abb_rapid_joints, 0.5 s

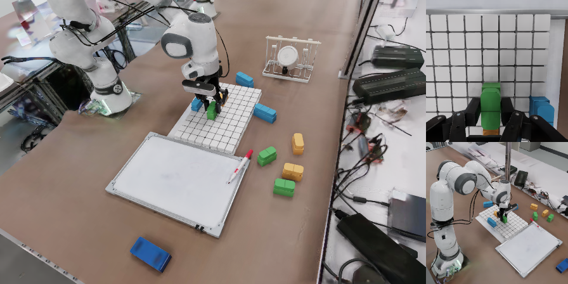R joints -18 11 22 -135 -9 146 101, 510 42 67, 0 0 -100, -100 -2 0, 30. Camera 879 -602 722, -34 56 -76, 91 41 -11
MoveAbsJ [-18.1,11.3,22.3,-135.2,-8.9,145.6,101.3], vmax, fine, tool0;
g_MoveTo 30.3;

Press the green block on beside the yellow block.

MoveAbsJ [-18.0,11.9,22.2,-135.0,-9.2,145.9,101.5], vmax, fine, tool0;
g_MoveTo 0.1;
